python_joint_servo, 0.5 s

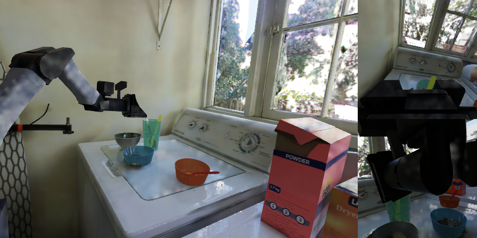R joints 43 128 89 36 43 -9, 523 321 160, 100 0 -4, 1 -98 20, 26. Camera 166 -511 293, 55 82 -15, 83 -55 8
arm.servo_j([0.748, 2.234, 1.545, 0.632, 0.743, -0.165])
arm.gripper.move(0.026)

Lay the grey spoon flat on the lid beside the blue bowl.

arm.servo_j([0.738, 2.244, 1.543, 0.665, 0.725, -0.166])
arm.gripper.move(0.028)
